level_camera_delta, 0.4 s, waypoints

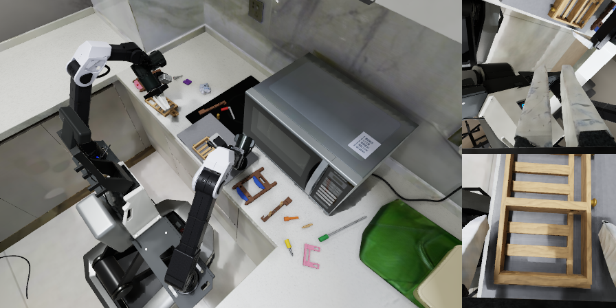R -67 958 589, -52 63 57, 73 0 68, 101. L -266 830 741, 49 73 -48, 77 -61 -15, 13. Camera 989, 0 85 53, 100 0 0

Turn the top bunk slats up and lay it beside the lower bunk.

R491514507498501500500 L500500500500500500499
